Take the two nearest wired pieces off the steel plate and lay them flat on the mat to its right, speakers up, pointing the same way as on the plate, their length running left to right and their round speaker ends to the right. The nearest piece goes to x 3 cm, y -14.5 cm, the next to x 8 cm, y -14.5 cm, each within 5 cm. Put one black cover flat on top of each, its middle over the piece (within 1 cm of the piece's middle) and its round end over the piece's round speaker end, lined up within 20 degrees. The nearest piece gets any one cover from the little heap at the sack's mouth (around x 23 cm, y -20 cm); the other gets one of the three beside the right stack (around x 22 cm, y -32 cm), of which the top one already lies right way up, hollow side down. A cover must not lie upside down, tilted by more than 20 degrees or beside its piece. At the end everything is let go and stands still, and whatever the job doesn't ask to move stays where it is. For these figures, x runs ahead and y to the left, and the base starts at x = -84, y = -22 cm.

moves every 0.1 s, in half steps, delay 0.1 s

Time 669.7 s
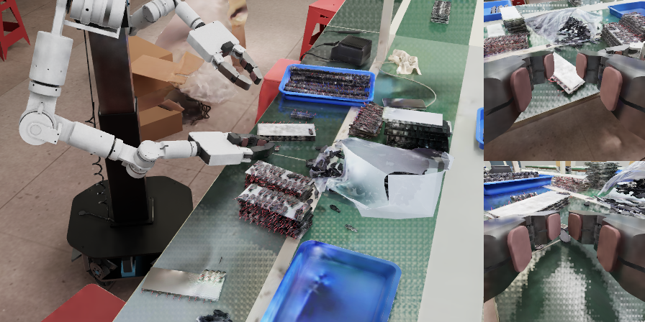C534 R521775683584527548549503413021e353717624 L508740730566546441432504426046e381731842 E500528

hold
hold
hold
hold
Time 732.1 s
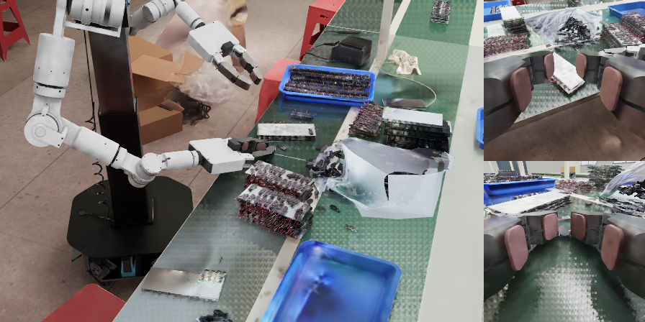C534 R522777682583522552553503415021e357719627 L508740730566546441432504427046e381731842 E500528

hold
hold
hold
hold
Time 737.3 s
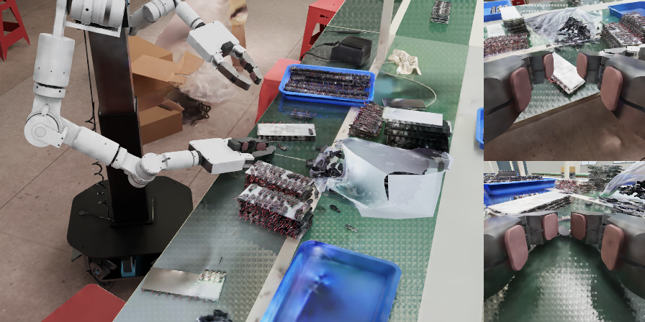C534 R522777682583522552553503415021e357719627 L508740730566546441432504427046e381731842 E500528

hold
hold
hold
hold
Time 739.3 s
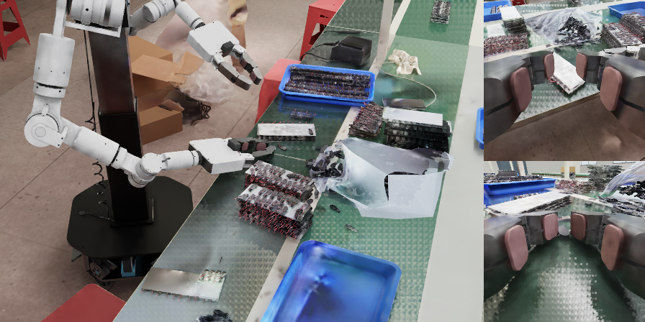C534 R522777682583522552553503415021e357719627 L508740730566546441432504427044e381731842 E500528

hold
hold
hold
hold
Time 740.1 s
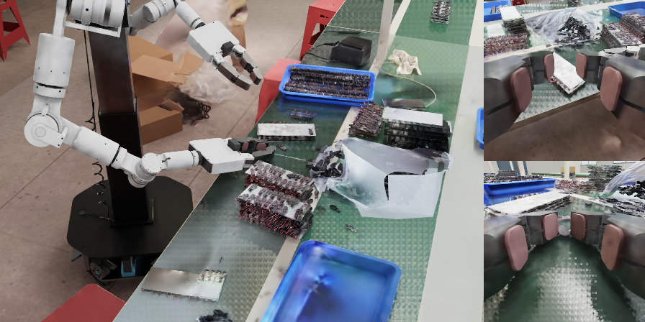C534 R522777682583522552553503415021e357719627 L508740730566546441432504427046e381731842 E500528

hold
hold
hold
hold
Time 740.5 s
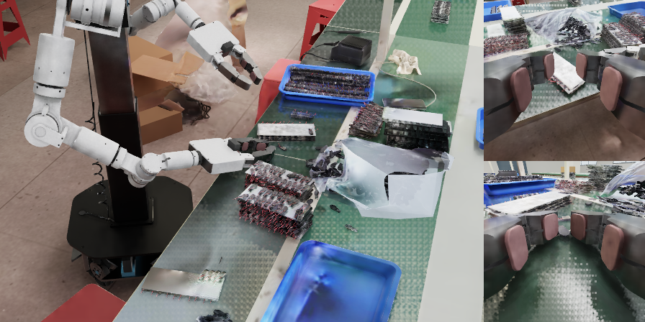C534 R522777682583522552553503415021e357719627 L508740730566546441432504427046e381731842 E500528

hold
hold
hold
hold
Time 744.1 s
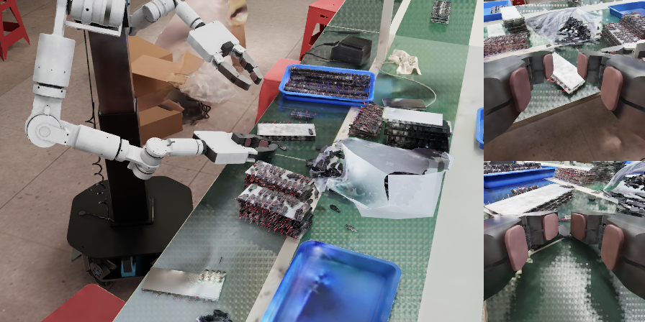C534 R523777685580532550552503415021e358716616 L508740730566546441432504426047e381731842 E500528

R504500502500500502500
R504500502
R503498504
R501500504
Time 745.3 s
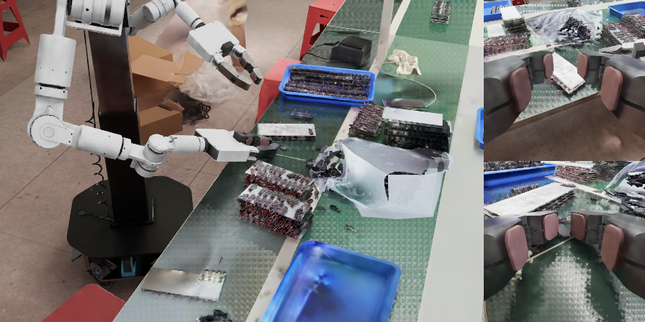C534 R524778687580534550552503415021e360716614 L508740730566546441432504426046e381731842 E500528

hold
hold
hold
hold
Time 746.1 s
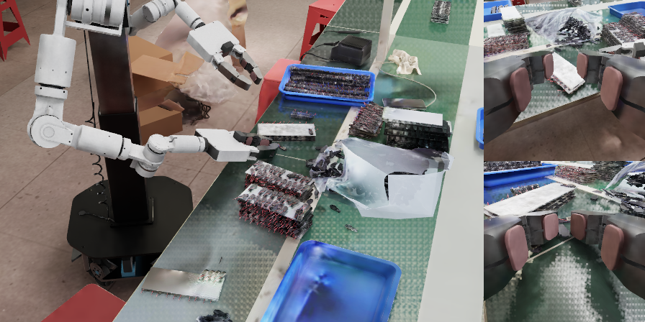C534 R524778687580534550552503415021e360716614 L508740730566546441432504426046e381731842 E500528

hold
hold
hold
hold
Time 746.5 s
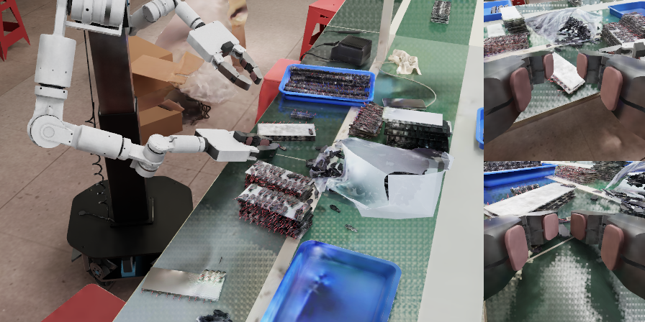C534 R524778687580534550552503415021e360716614 L508740730566546441432504426047e381731842 E500528

hold
hold
hold
hold
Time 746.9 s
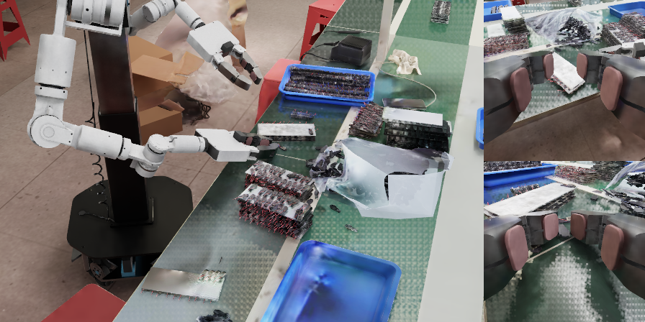C534 R524778687580534550552503415021e360716614 L508740730566546441432504426046e381731842 E500528

hold
hold
hold
hold
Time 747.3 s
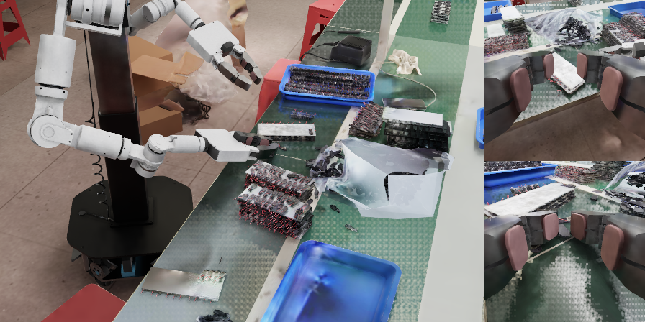C534 R524778687580534550552503415021e360716614 L508740730566546441432504426046e381731842 E500528

hold
hold
hold
hold
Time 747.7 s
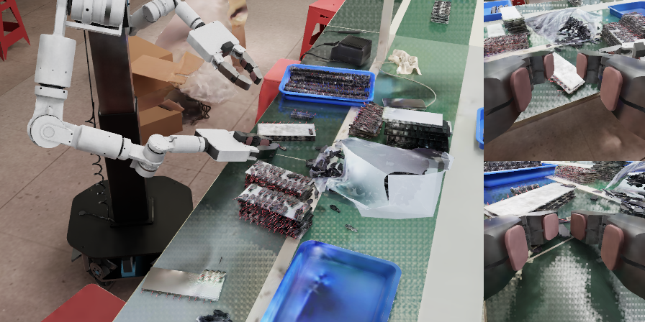C534 R524778687580534550552503415021e360716614 L508740730566546441432504426045e381731842 E500528

hold
hold
hold
hold
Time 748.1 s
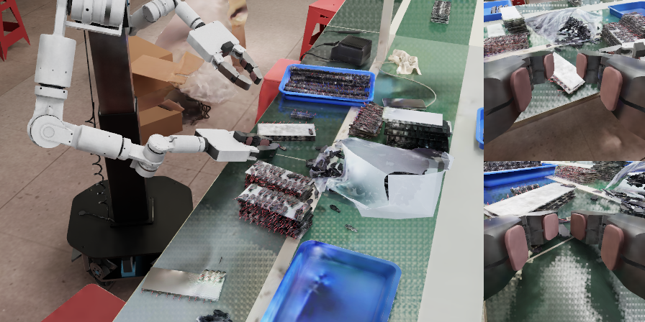C534 R524778687580534550552503415021e360716614 L508740730566546441432504426045e381731842 E500528

hold
hold
hold
hold
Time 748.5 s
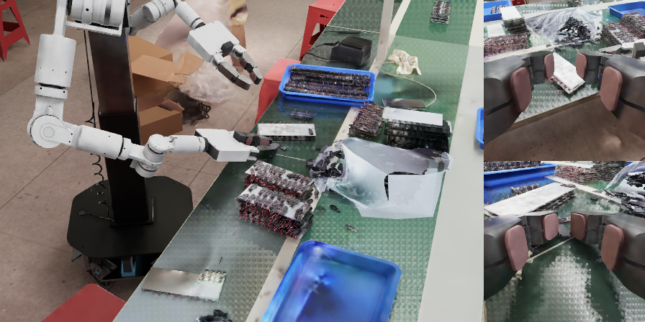C534 R524778687580534550552503415021e360716614 L508740730566546441432504426045e381731842 E500528

hold
hold
hold
hold
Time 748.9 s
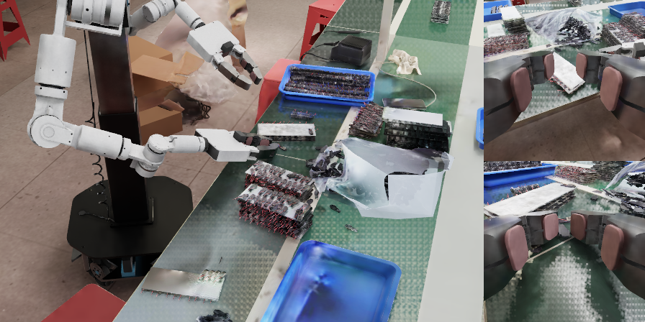C534 R524778687580534550552503415021e360716614 L508740730566546441432504426045e381731842 E500528

hold
hold
hold
hold
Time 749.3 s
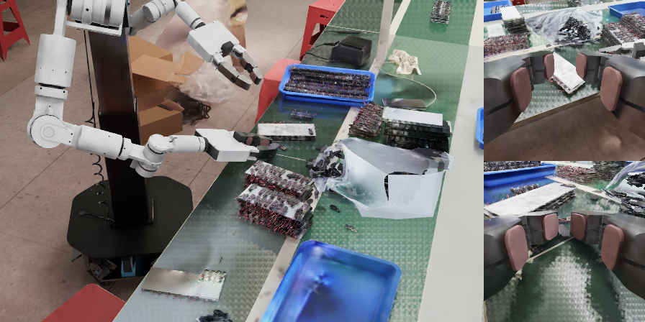C534 R524778687580534550552503415021e360716614 L508740730566546441432504426045e381731842 E500528

hold
hold
hold
hold
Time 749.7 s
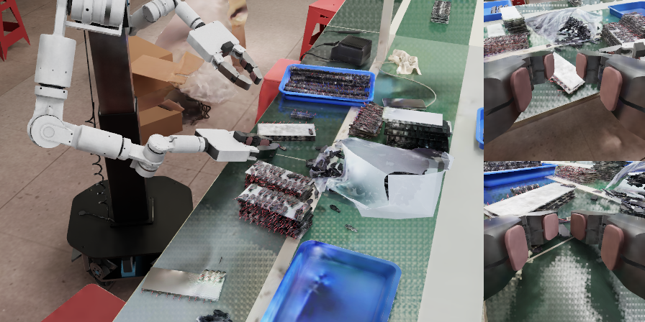C534 R524778687580534550552503415021e360716614 L508740730566546441432504426046e381731842 E500528

hold
hold
hold
hold
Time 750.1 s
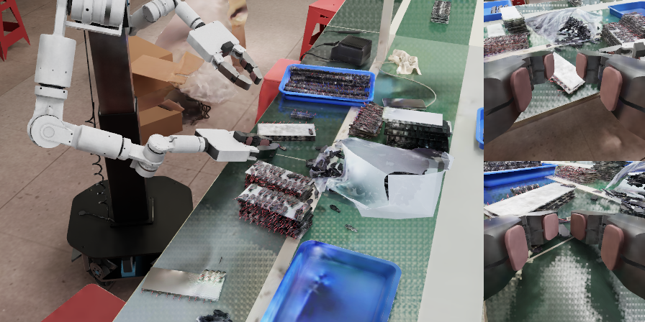C534 R524778687580534550552503415021e360716614 L508740730566546441432504426046e381731842 E500528

hold
hold
hold
hold
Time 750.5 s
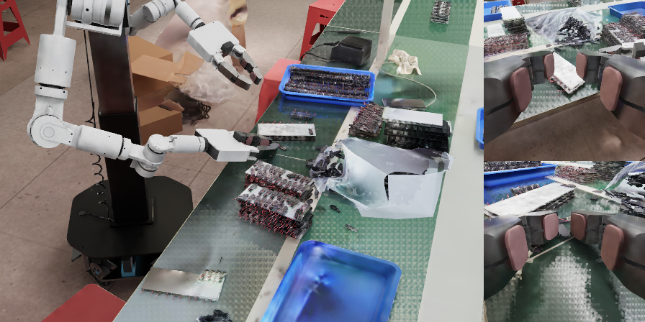C534 R524778687580534550552503415021e360716614 L508740730566546441432504426044e381731842 E500528

hold
hold
hold
hold
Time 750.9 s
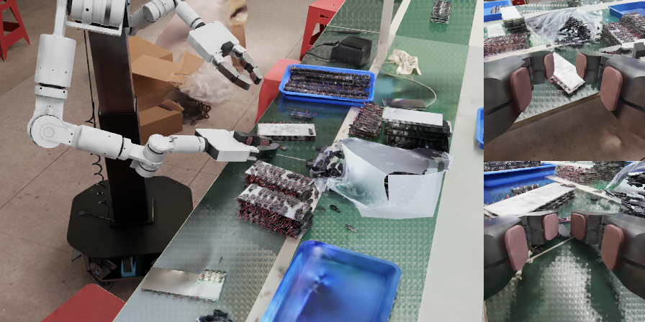C534 R524778687580534550552503415021e360716614 L508740730566546441432504426046e381731842 E500528

hold
hold
hold
hold
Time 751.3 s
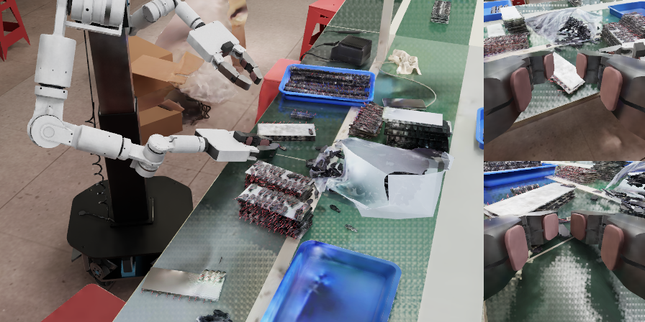C534 R524778687580534550552503415021e360716614 L508740730566546441432504426047e381731842 E500528

hold
hold
hold
hold
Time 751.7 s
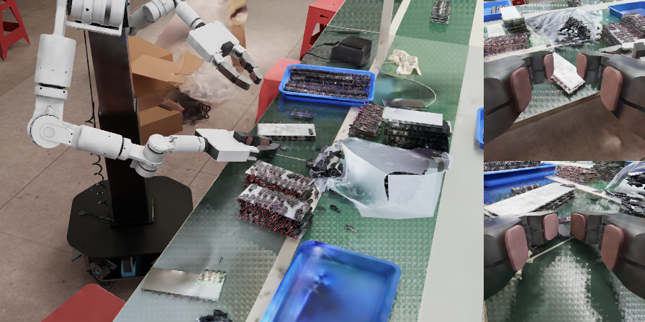C534 R524778687580534550552503415021e360716614 L508740730566546441432504426047e381731842 E500528

hold
hold
hold
hold
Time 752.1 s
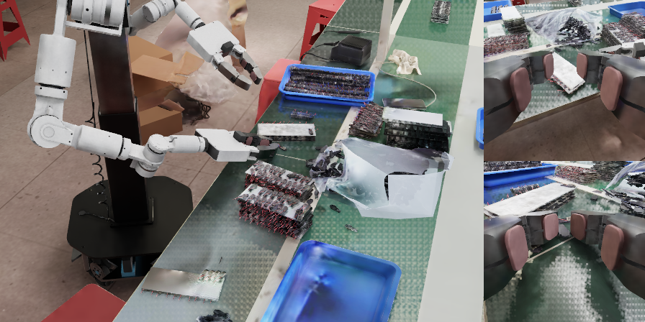C534 R524778687580534550552503415021e360716614 L508740730566546441432504426047e381731842 E500528

hold
hold
hold
hold
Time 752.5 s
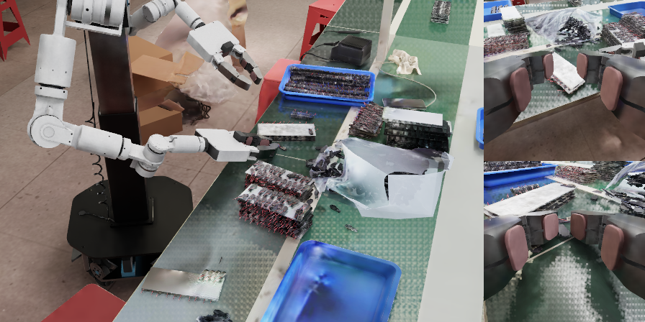C534 R524778687580534550552503415021e360716614 L508740730566546441432504426047e381731842 E500528

hold
hold
hold
hold
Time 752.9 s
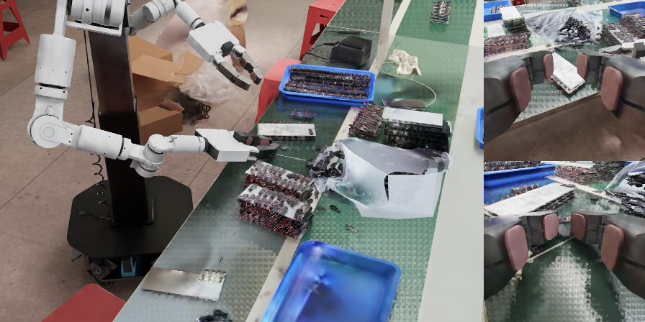C534 R524778687580534550552503415021e360716614 L508740730566546441432504426048e381731842 E500528

hold
hold
hold
hold
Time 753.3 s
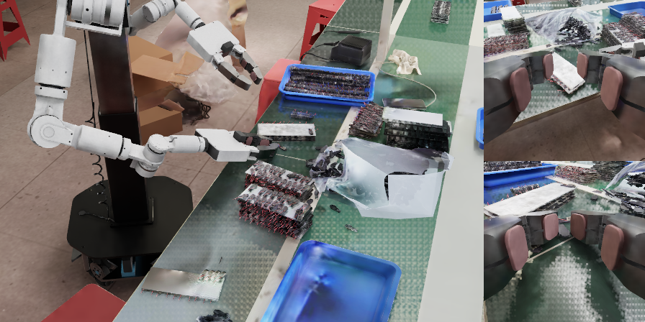C534 R524778687580534550552503415021e360716614 L508740730566546441432504426048e381731842 E500528

hold
hold
hold
hold
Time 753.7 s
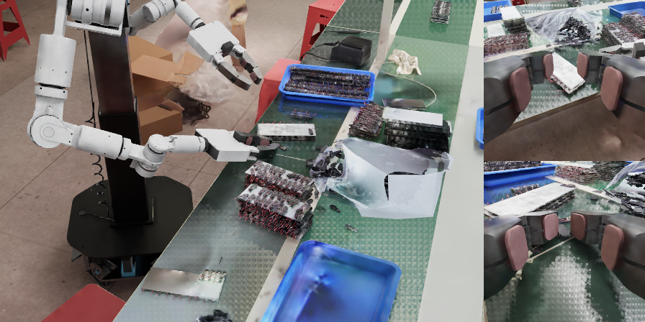C534 R524778687580534550552503415021e360716614 L508740730566546441432504426048e381731842 E500528

hold
hold
hold
hold
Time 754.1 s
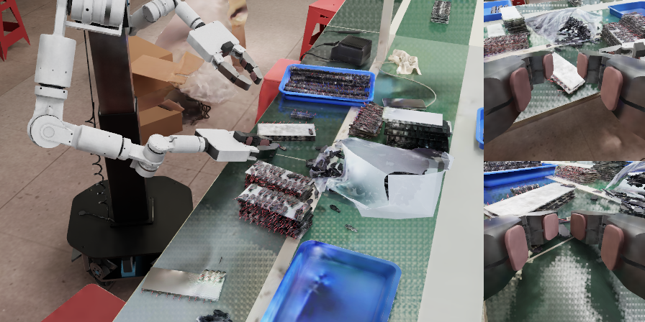C534 R524778687580534550552503415021e360716614 L508740730566546441432504426047e381731842 E500528

hold
hold
hold
hold
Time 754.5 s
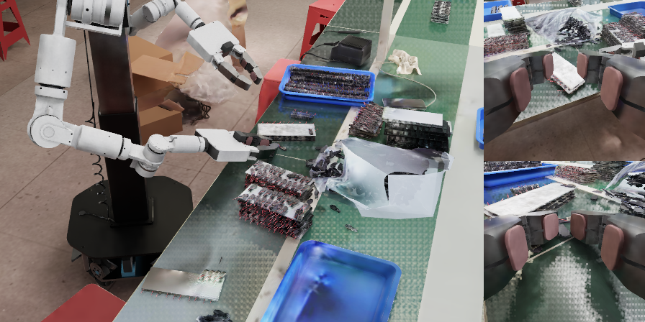C534 R524778687580534550552503415021e360716614 L508740730566546441432504426047e381731842 E500528

hold
hold
hold
R504500502
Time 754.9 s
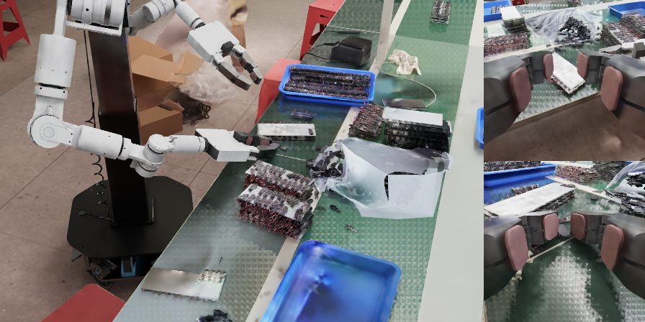C534 R524778687580534550552503415021e360716614 L508740730566546441432504426047e381731842 E500528

R509500507
R507500507
R505500507500502500500
R505500507500506500500
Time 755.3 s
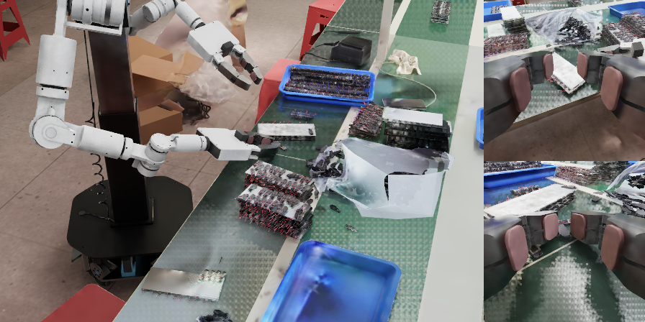C534 R526778688580534549552503414021e361717614 L508740730566546441432504426047e381731842 E500528

R503500504
R503498508502506500500
R505500505500508500500e491508527
R505498507
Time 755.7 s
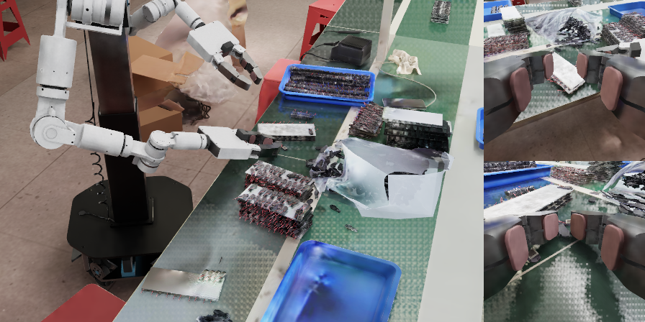C534 R527777688582534546548503412021e361718617 L508740730566546441432504426047e381731842 E500528

R503500506500504500500
R505500505500506500500e493506523
R505500507
R503498504502504500500
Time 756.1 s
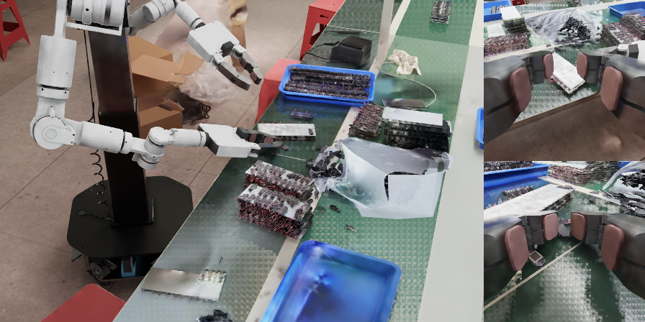C534 R528778690584534543545502411021e359719621 L508740730566546441432504426046e381731842 E500528

R504498501500506500500
R506498503
R504500502500504498500
R504500502
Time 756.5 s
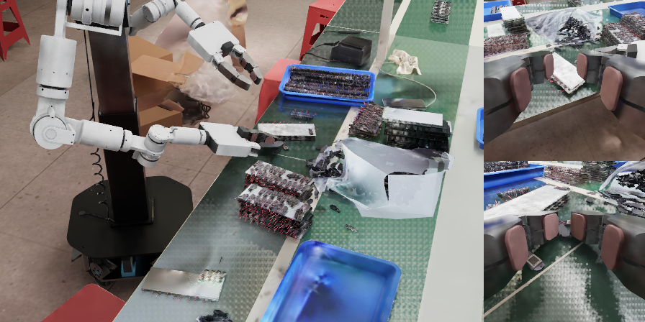C534 R529777690585534540542502409021e359719624 L508740730566546441432504426046e381731842 E500528

R504502502502504500500e499502504
R504500501e502500500
R501500504500504502500
R504500501
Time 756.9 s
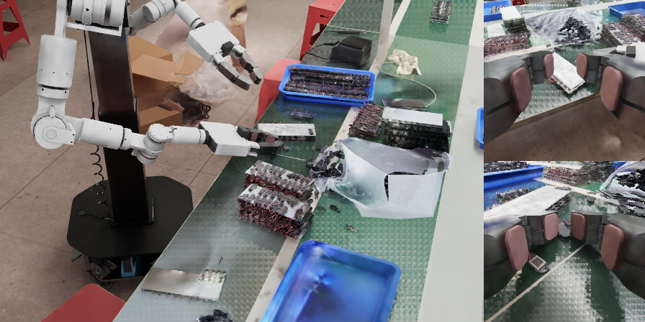C534 R529778690586534538539503408021e358720627 L508740730566546441432504426046e381731842 E500528

R504498502500504500500
R504500501e495504524
hold
hold
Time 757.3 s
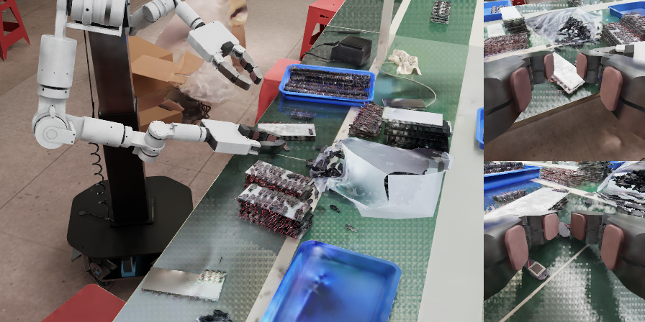C534 R530777691587534536537502407021e358721629 L508740730566546441432504426045e381731842 E500528

hold
hold
hold
hold
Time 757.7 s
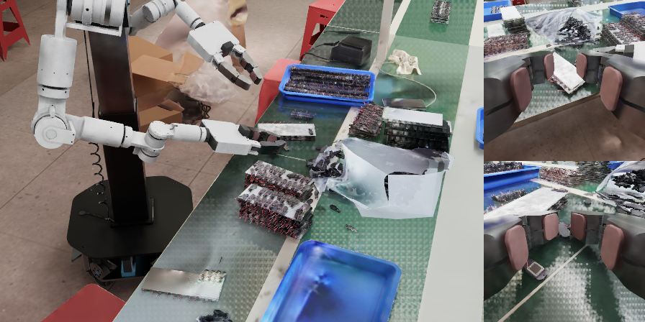C534 R531777691587534536537502407021e358721630 L508740730566546441432504426045e381731842 E500528

hold
hold
hold
hold
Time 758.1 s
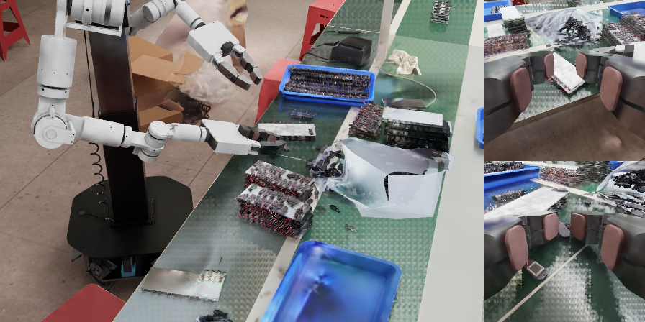C534 R531777691587534536537502407021e358721630 L508740730566546441432504426045e381731842 E500528

hold
hold
hold
hold
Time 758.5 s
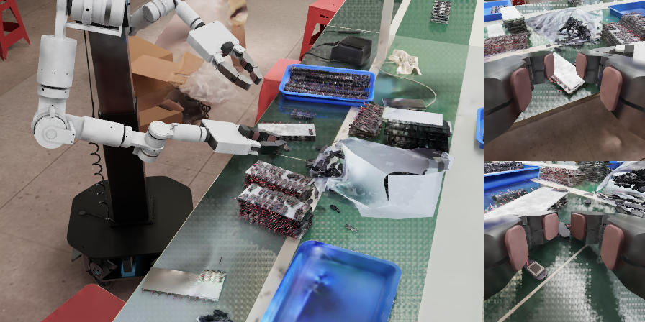C534 R531777691587534536537502407021e358721630 L508740730566546441432504426045e381731842 E500528

hold
hold
hold
hold
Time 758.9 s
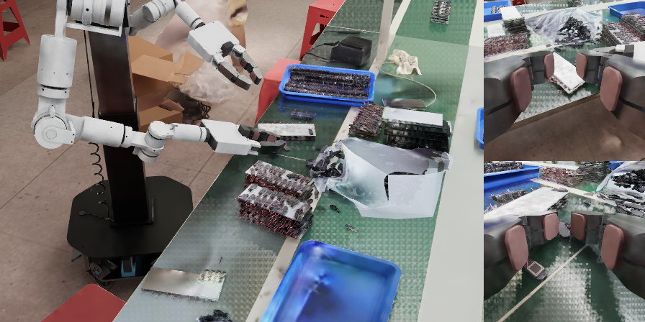C534 R531777691587534536537502407021e358721630 L508740730566546441432504426045e381731842 E500528

hold
hold
hold
hold
